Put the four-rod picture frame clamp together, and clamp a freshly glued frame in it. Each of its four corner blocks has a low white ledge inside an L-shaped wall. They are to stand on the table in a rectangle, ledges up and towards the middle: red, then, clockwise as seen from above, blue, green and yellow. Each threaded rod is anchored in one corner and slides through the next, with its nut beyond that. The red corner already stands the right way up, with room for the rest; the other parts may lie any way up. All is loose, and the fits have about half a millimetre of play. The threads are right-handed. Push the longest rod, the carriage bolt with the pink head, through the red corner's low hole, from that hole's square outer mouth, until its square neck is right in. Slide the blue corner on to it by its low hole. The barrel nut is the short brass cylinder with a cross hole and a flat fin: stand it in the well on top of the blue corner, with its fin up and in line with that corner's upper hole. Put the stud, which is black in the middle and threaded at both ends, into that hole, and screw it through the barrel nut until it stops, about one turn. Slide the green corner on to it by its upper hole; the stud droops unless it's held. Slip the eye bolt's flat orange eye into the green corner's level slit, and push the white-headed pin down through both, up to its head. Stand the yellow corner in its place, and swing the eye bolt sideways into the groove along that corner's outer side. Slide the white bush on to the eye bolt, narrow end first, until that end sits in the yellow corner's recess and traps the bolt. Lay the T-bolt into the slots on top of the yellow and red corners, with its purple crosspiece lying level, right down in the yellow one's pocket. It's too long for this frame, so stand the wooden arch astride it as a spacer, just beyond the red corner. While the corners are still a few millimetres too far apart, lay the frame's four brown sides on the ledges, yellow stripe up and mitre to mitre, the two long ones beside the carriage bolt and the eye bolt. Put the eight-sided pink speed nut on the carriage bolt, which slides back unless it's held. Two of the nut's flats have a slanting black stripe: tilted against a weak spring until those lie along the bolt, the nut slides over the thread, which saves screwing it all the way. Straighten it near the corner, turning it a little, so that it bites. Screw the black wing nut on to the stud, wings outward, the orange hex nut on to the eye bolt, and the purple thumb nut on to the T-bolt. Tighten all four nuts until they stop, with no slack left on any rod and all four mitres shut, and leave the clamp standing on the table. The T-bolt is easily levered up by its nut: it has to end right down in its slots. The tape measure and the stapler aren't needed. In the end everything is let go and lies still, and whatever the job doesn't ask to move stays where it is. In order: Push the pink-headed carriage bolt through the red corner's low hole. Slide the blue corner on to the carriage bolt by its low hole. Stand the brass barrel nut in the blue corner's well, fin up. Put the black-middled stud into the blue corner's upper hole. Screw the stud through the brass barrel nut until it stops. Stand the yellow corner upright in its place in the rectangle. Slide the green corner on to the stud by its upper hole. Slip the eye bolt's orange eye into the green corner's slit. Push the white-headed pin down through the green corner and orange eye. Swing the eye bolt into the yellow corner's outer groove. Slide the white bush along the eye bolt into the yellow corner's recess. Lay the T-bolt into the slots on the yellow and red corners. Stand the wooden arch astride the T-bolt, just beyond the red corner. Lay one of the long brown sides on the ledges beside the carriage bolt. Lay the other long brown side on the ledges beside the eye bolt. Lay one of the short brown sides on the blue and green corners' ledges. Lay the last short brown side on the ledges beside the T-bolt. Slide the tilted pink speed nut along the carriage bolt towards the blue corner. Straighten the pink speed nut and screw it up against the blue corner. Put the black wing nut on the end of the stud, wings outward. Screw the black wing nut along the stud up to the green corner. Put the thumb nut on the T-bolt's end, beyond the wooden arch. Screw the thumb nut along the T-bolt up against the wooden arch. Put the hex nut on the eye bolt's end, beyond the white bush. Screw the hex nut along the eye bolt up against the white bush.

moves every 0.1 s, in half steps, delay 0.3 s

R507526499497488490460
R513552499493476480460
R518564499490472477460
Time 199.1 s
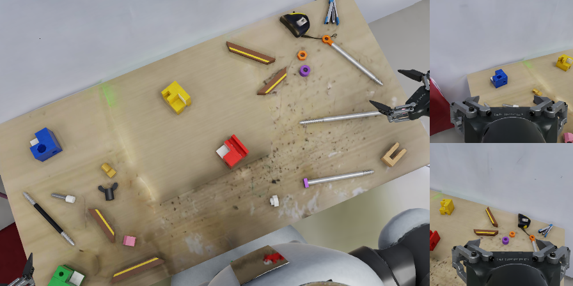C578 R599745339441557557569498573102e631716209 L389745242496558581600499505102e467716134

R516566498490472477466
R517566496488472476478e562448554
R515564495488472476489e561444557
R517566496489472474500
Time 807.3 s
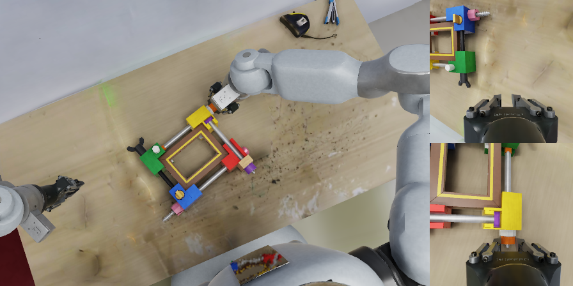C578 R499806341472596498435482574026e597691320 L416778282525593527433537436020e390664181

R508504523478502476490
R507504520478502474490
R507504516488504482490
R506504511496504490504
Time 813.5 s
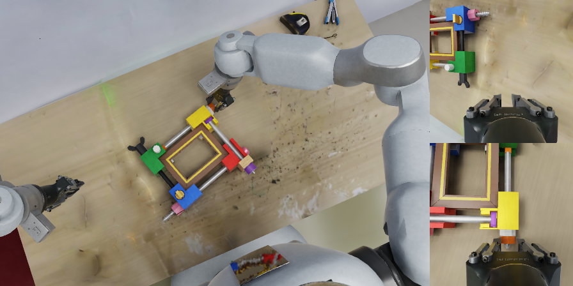C578 R499806341484597484434502575026e584689323 L416778282525593527433537436020e390664181

R504502512495504491490
R504500506498502495490
R501500503498502495490
R502498501496502494490
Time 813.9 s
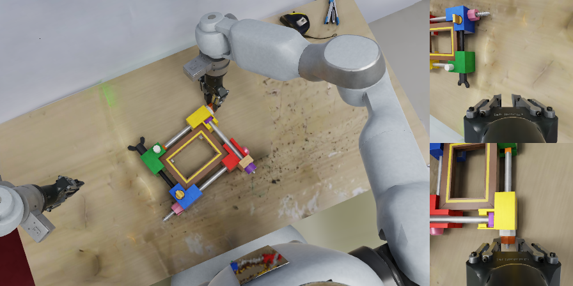C578 R499806341497595470435521573026e568690323 L416778282525593527433537436020e390664181

R502498501497500497514
R502500501500500500513
R500500500500500500510
hold
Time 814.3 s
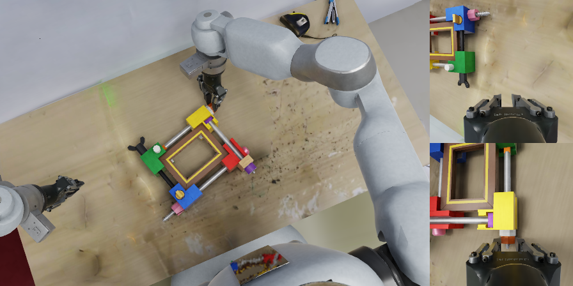C578 R499806340500595468437525573027e565690322 L416778282525593527433537436020e390664181

hold
hold
hold
hold
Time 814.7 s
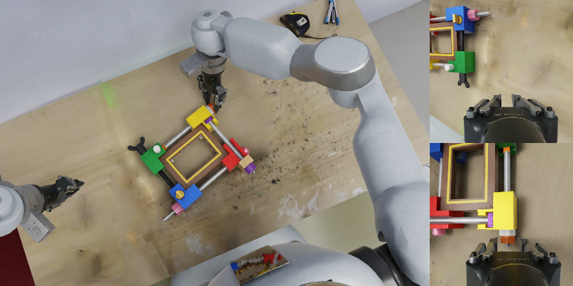C578 R499806341500595468437525573037e564690322 L416778282525593527433537436020e390664181

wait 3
R497498490507500505500
R495496481511500509500
R498494480517498516500
R495496485523498522500
R502498486525498523500
R504502484523498522500
R504502484523498522500
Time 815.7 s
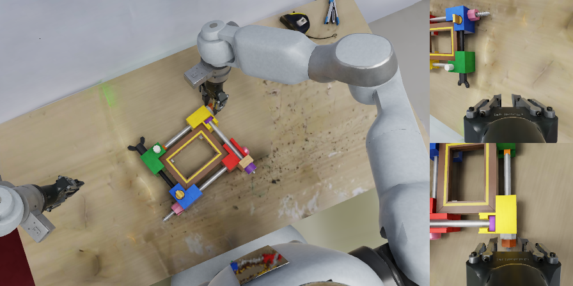C578 R498806340492597479436511576037e576689323 L416778282525593527433537436020e390664181

R505502489525498523500
R505502487523498522500
R507502488523500522500
R506504492523500522500
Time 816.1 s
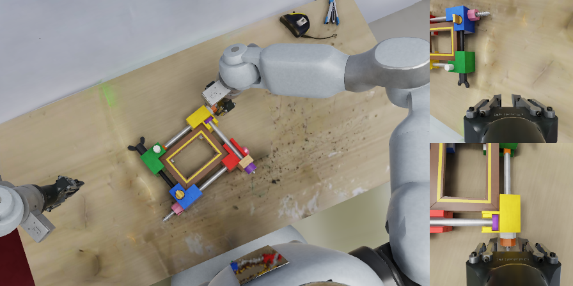C578 R498806340475597499436484575037e593689321 L416778282525593527433537436020e390664181

R506506490523498522500
R507506492523500522500
R509508489523500522500
R508508490524500521500
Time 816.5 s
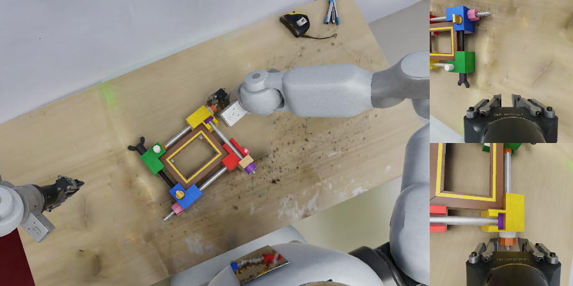C578 R498806341459589517440459569037e606692316 L416778282525593527433537436020e390664181

R507508492524500521500
R505502498519500517500
R505502498513500512500
R501498503506500507500
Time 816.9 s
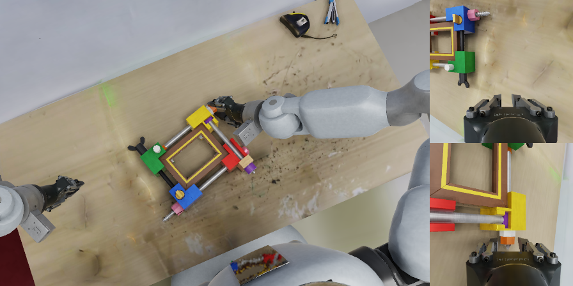C578 R498806342444576534449437558037e614696310 L416778282525593527433537436020e390664181

R504504500
R504500502500500500494
R504500502501500498494
R504500502501500498489
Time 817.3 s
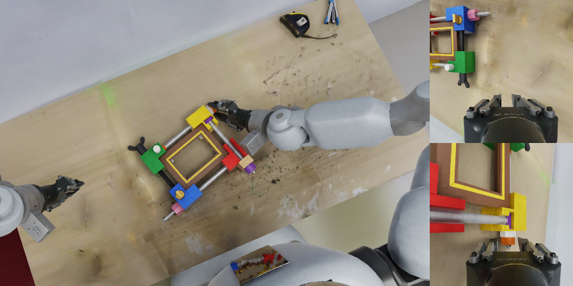C578 R498806341439569539454429553038e616698307 L416778282525593527433537436020e390664181

R502498501500500500489
R500498500500500500489
R501500498500500500493
R501500498500500500494
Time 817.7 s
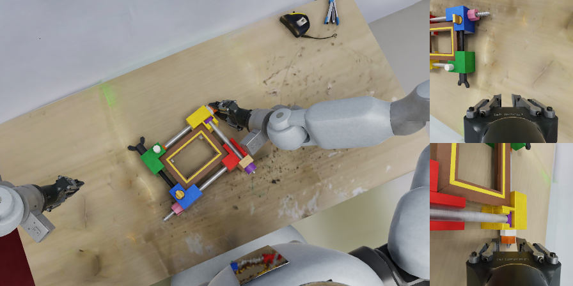C578 R498806342439569539454429553028e616698307 L416778282525593527433537436020e390664181

R501500498500500500494
R499496502493500495504
R498494506489500491500
R497494507483500484500
R498494510476502479500
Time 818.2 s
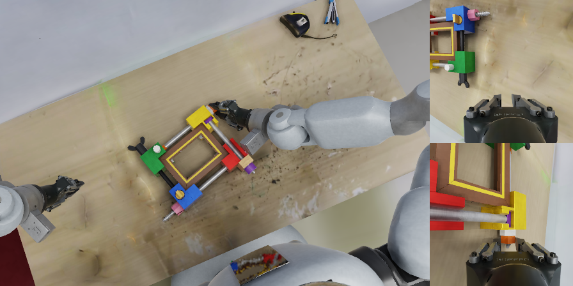C578 R498806342439570538453430554026e616698308 L416778282525593527433537436020e390664181

R499494513474502479500
R498496514477500478500
R499498517477500478504
R501498518477500478500
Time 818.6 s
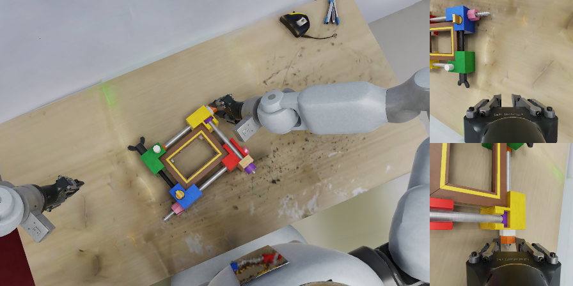C578 R499806341449582526445446564027e612694312 L416778282525593527433537436020e390664181

R503500519477502478500
R502500520477502478504
R504502521477502478500
R506502522478502476500
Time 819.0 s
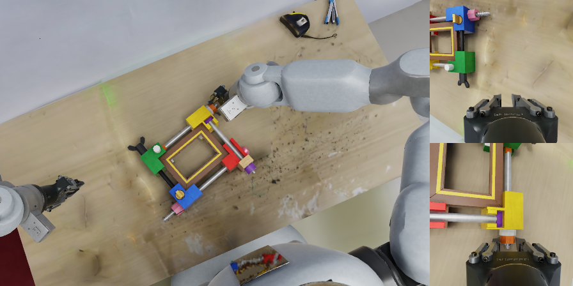C578 R499806341464593508437470572028e602691318 L416778282525593527433537436020e390664181

R506502522478502476500
R508502523479502476500
R507502520479504476500
R506502518478504476500
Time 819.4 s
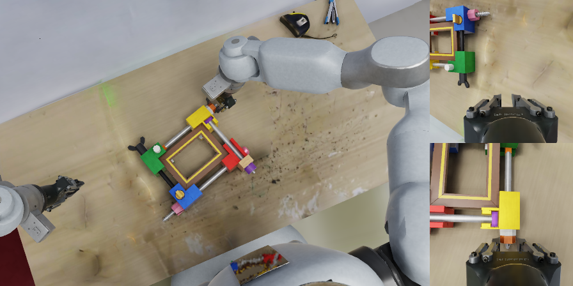C578 R499806341480597489434495575029e588689322 L416778282525593527433537436020e390664181

R505502515485504483500
R503500510495504491500
R500500504498502495500
R500498500498502495500
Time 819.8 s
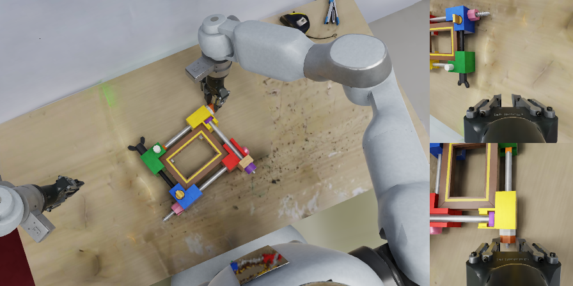C578 R499806341496596471435519573028e571690323 L416778282525593527433537436020e390664181

R499498497495500496500
R499498497497500497514
R500500500498502499511
R500500500500500500508
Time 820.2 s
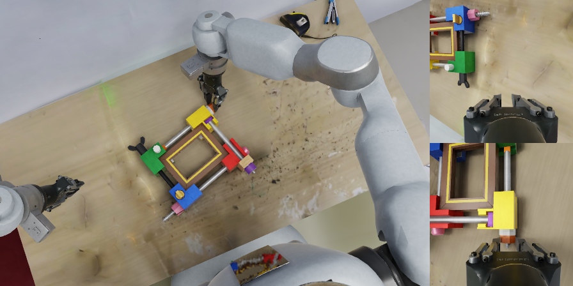C578 R499806341500595469436524573028e566690322 L416778282525593527433537436020e390664181

hold
hold
hold
hold
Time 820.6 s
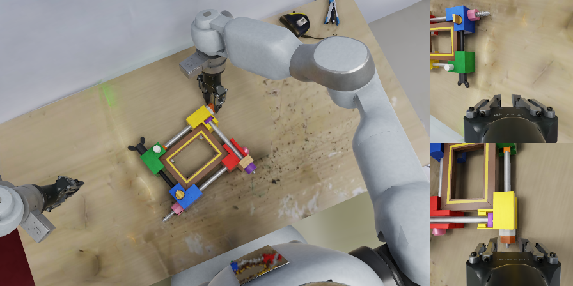C578 R499806340501595468437525573038e566690322 L416778282525593527433537436020e390664181

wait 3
R496472494511500509500
R494444489522500520500
R501414492523498522521
R509402499521496522521
R508408507512496513514
R509420510502498505500
R501454509
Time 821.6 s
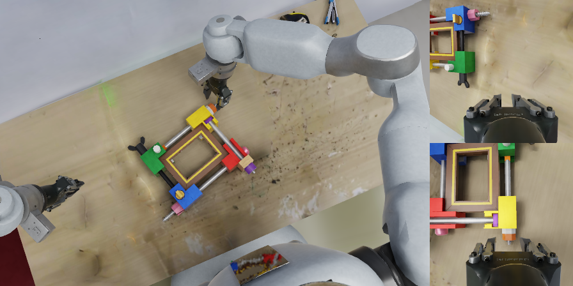C578 R500795341489598482436507576050e583683325 L416778282525593527433537436020e390664181

R500484506
hold
hold
hold
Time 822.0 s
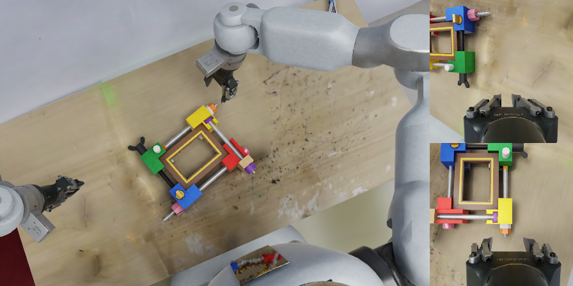C578 R501782343485598486434501575058e592676326 L416778282525593527433537436020e390664181

hold
hold
hold
hold
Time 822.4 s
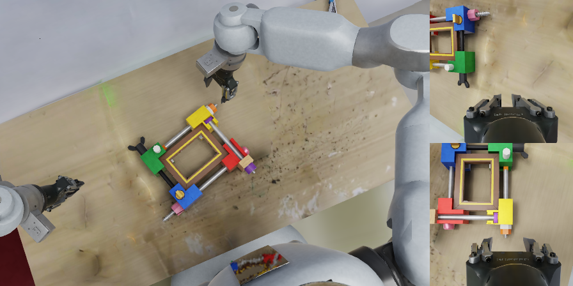C578 R501782343485598485434501575058e592676326 L416778282525593527433537436020e390664181

hold
hold
hold
hold
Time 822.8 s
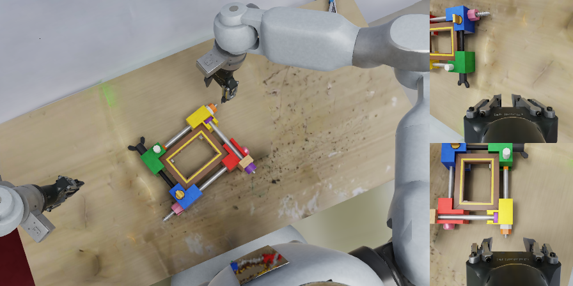C578 R501782343485598485434501575058e592676326 L416778282525593527433537436020e390664181

hold
hold
hold
hold
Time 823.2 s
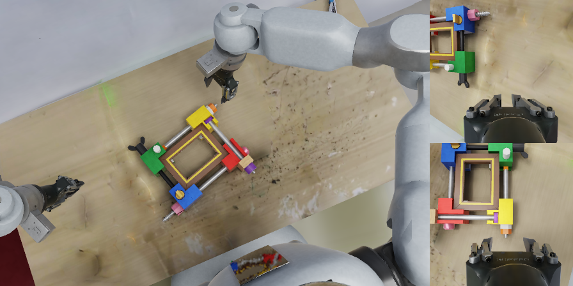C578 R501782343485598485434501575058e592676326 L416778282525593527433537436020e390664181

done
